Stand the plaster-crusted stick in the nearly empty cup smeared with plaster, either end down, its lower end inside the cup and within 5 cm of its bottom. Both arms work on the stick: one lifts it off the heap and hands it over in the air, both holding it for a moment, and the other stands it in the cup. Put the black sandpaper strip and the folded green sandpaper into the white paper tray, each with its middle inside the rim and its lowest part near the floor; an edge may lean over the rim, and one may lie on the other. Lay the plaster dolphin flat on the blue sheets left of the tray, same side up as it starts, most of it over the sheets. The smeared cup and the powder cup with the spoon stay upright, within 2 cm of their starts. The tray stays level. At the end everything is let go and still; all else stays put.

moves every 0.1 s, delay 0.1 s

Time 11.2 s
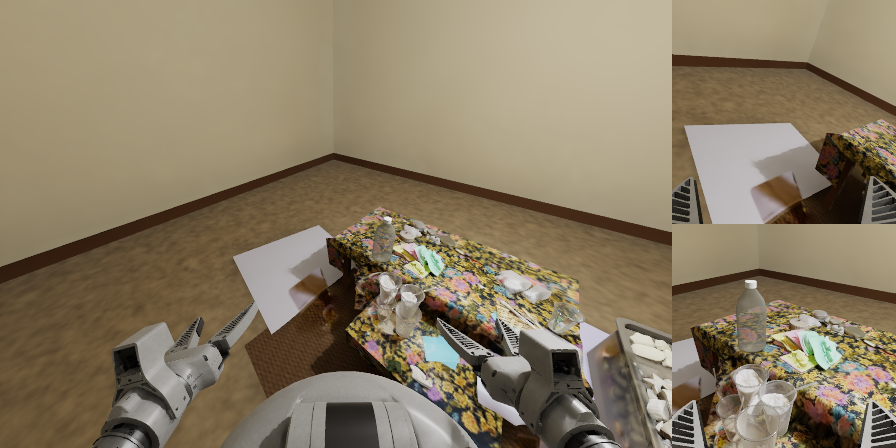C533 R570613332501539592600499500119e549563172 L438609333503533594595470508119e453565171 E497535

hold
E371579
E371579
E415534
E480503
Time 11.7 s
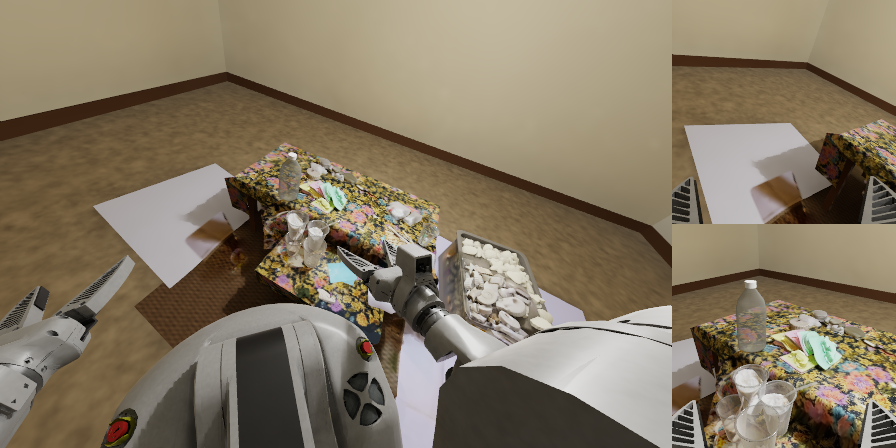C544 R539609344472539588595499531119e569559186 L413604305473533590588470537119e478561155 E478548

hold
hold
R506502505499499499460 L503500503500501502460
R511505509497498498460 L505501506499502505460
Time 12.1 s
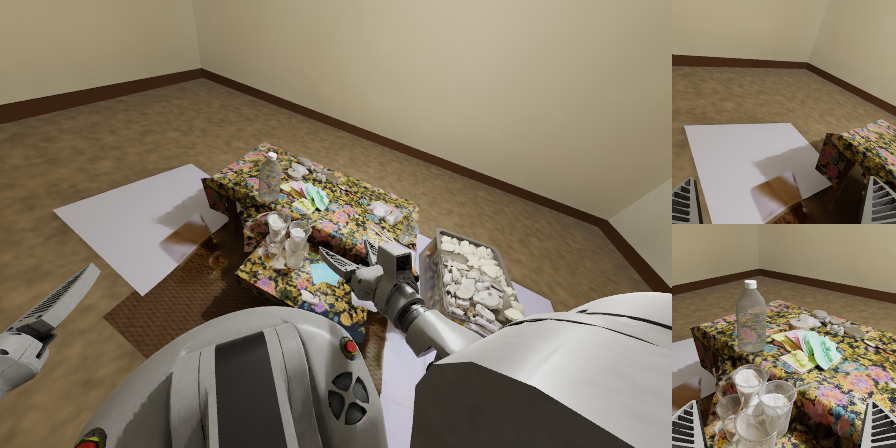C543 R532610348466539585593499538109e573561193 L409605300467533589585470543109e483561154 E474548

R517507516495497497460 L509503510498504508460e470501488
R522508521494496497460 L512504513498505510460e463503487
R521507522495496497461 L515504514498506511471
R520507522495496497485 L514503514498506511494
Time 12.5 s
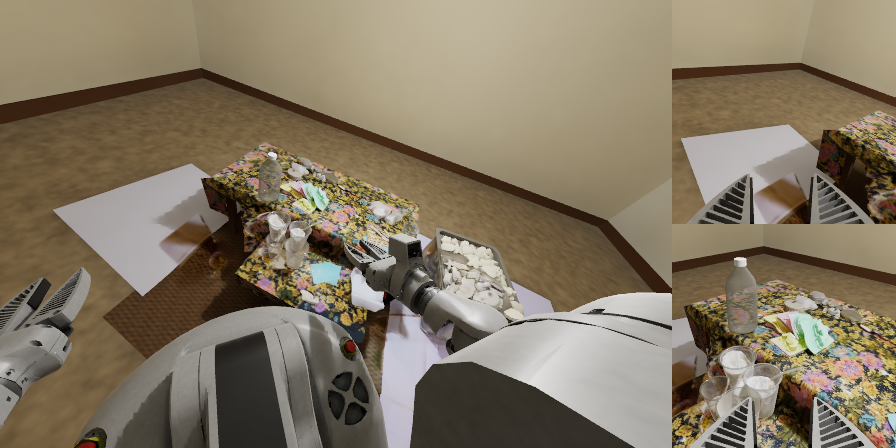C543 R541614354465547581591497542034e577573202 L413606304468532589590482539038e474563152 E474548

R522509522494496497500 L513503515499506511500
R523509523494495496500e532525549 L513503516499506511500
R515505517497497497500e525513535 L509502511499504507500
R515506517496497497500 L509501511499504508500
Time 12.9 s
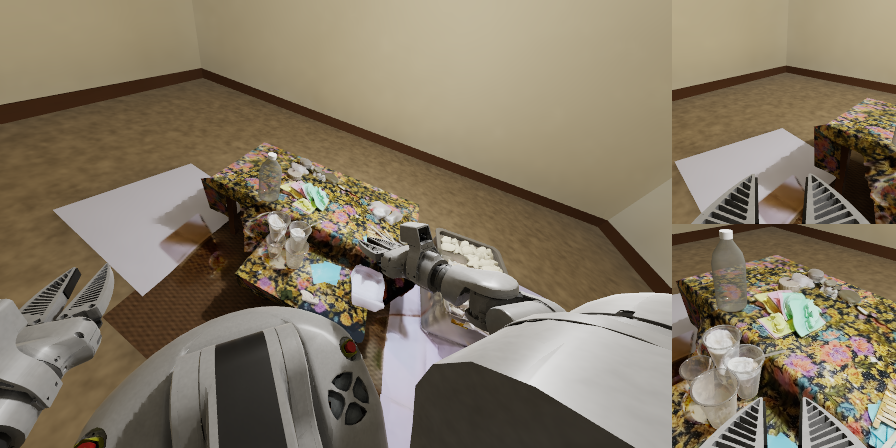C543 R550618362463556574588497547025e587585220 L417608309470529591595496532034e467566152 E474548

R522510520494496497500 L511503513498505510500
R525509524494495496500 L513503515498506511500
R516505517496497497500 L509501511499504508500
R517505517496497497500 L509502511499504508500
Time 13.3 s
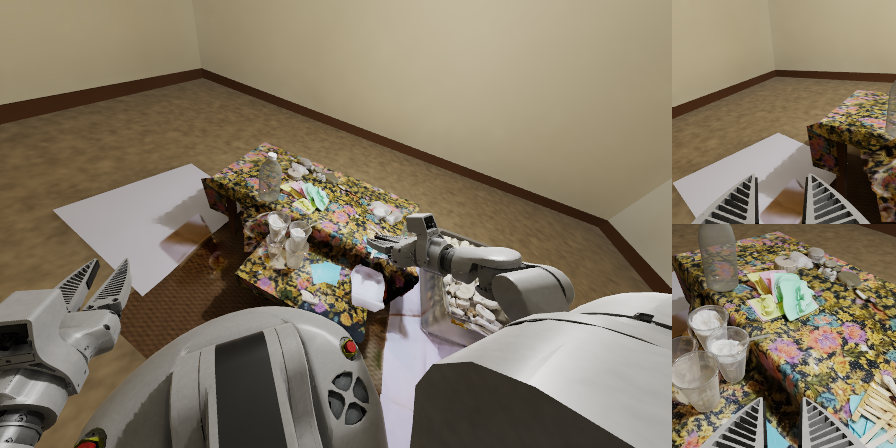C543 R559622369462563568586496551025e597587235 L422609314472528592596509526034e462570154 E474548

R522509520495496496500 L511503513499505510500
R527509524494496495500 L513503515499505511500
R519505517496497497500 L509501511499503508500
R520504517496497497500 L509502511499504507500
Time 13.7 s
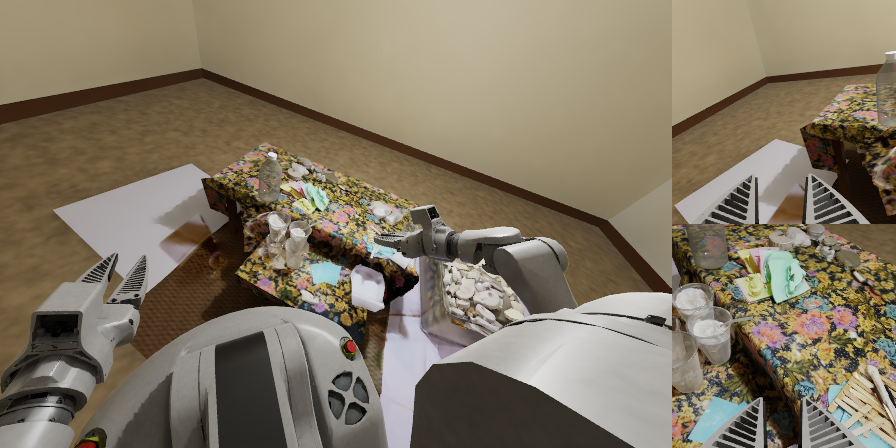C543 R567626376462570561583497556025e606584249 L426610319474526593595522520034e457574156 E474548

R524508520495496496500e524479532 L511504513498505510500
R527508525495496495500e524475537 L513504515498506511500
R518505517496496496500 L508502511499504508500
R516506515495496497500 L509502511499504508500
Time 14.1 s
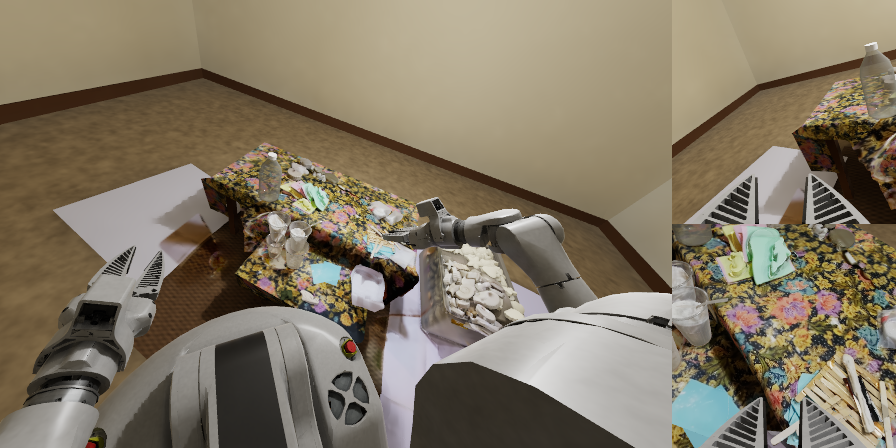C543 R577630384464576554580496559025e613577261 L430612324477525594593535513034e452578160 E474548

R520509519494496497500 L511504513498504510500
R526509524494496495500 L512504514498505511500
R519505518497497496500 L508502510499504508500
R520504519497496496500 L510503512498504509500
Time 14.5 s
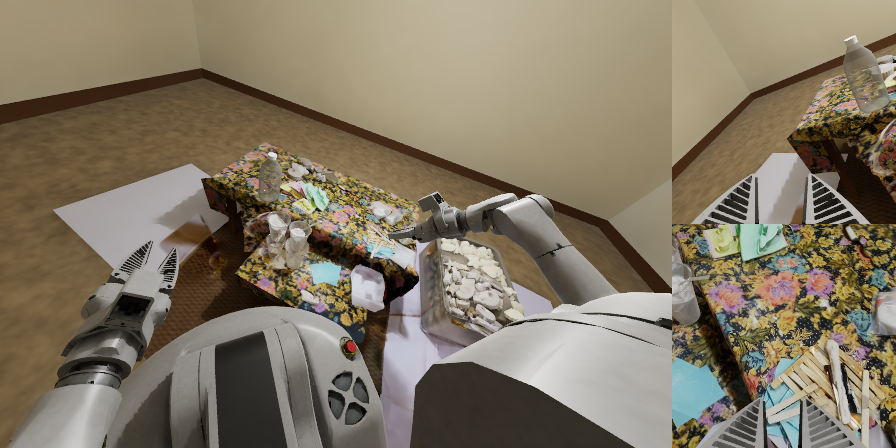C543 R585634391465582545577498564025e617570273 L434613329479524595588547507034e448582164 E474548

R524510520494495496500 L514505516498506512500
R526505524496496495500 L512504516498506511500
R519499521498498496500 L515505518497507513500
R514499516498498498500 L518506522497508517500
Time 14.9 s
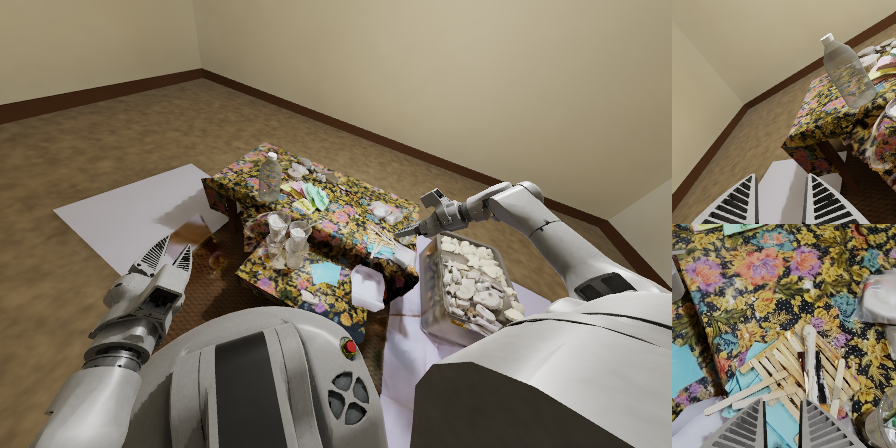C543 R594638397467587537574499568025e617563284 L439615334483525595580560499034e443587170 E474548

R506497510 L519506525497508518500
R501494507e496505504 L519506525497508518500
R498498501e496508500 L518505525498509518500
R498500500 L518505525497509518500
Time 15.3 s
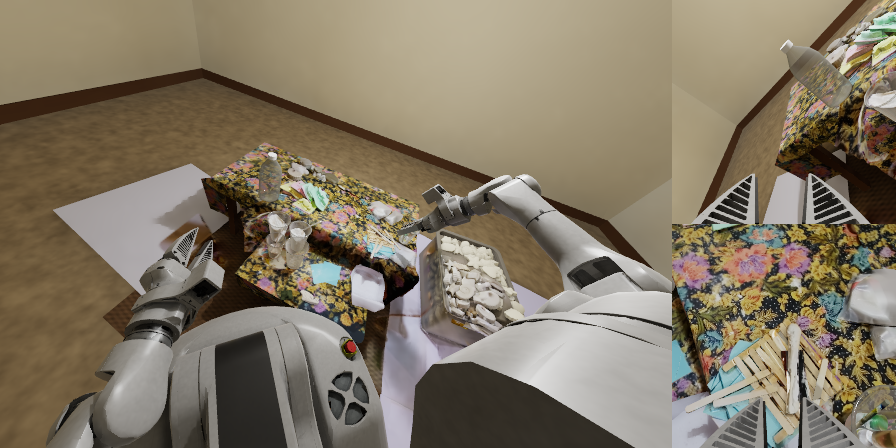C543 R597637400467588535573499569025e616561289 L448617344488525596562578487034e437593182 E474548

L518505525497508518500
R500502499 L517504525498508518500
R500502499 L517505525497508518500
L517505525497508518500
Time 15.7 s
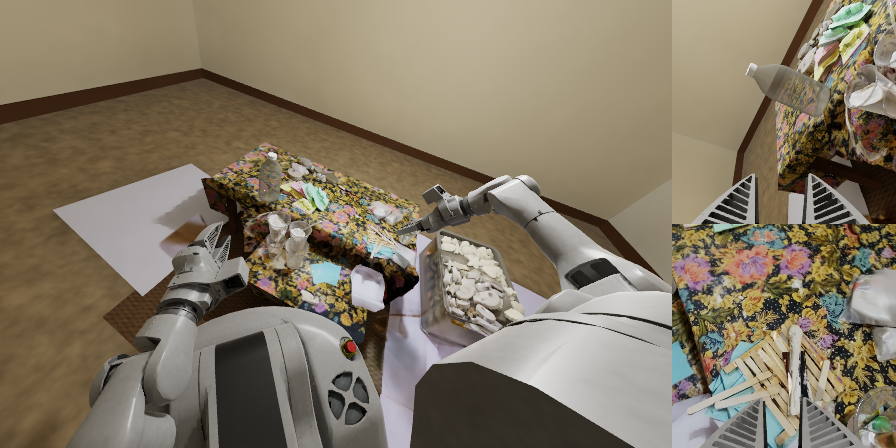C543 R596638400467588535573500569025e616562289 L456620353493527596537590477034e432597195 E474548

L517504526498508518500
L518505526497509518500
Re497506499 L519504525497509518500
Re497506499 L519503526498508518500
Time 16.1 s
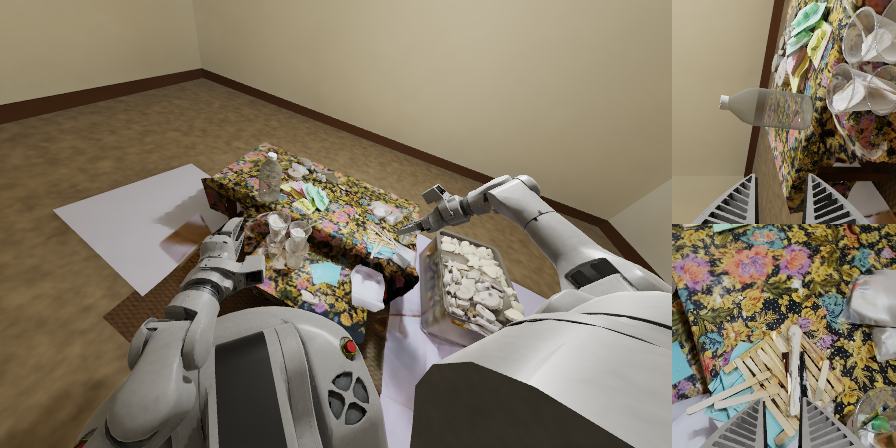C543 R597638400467588535573499569025e616562289 L464623363497531595510595469034e428599209 E474548

R498500500 L520504526498508518500
L520504526497509517500
L519503526497509517500
L518502525498508518500
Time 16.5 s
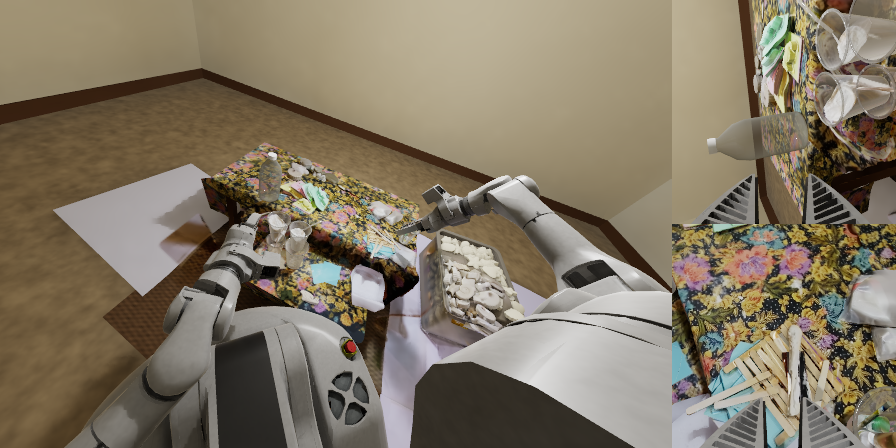C543 R596638400467588535573500569025e615563290 L472626372501535594482592465034e427600222 E474548

L511501516499505511500
L510500514499504509500
L512503514498505510500
L512502514498505509500
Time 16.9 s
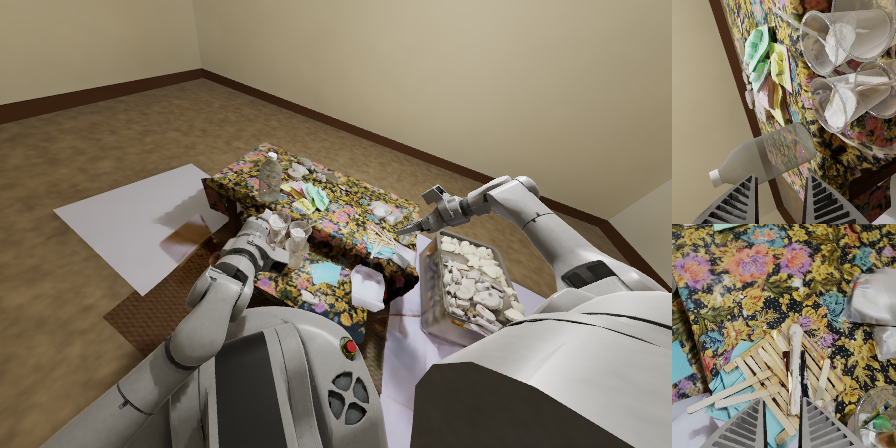C543 R596638400467588535573500569025e615564289 L477627379502538592464586465034e426599232 E474548

L508501511499504507500
L507501509500503506500
L506501507499502506500
L506501506499502505500
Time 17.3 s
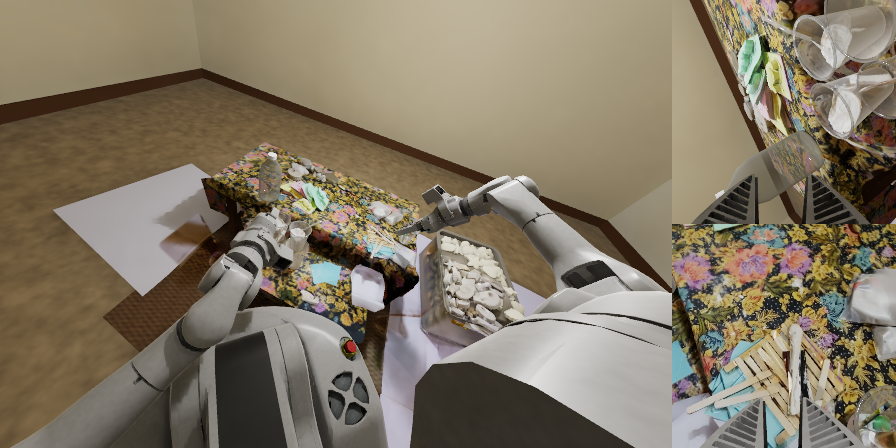C543 R596638400467588535573500569025e615564289 L480628383502540592454582466034e426598238 E474548

L505500505500502504500
L504502504499502504500
L504502504499502504500
L504500505500502504500
